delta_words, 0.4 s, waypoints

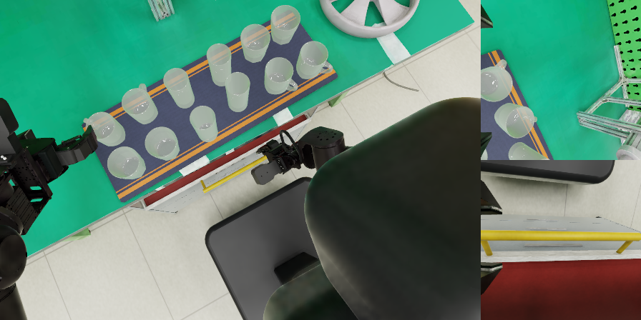R 81 1007 204, -41 90 10, -47 -31 83, 51. L -353 600 181, -8 67 74, 99 -1 11, 107. Camera 828, 0 98 20, 100 0 0

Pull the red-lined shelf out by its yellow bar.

R left 8 down 13 away 1 tipaway 0 close 1 L left 2 down 1 near 2 tipnear 1
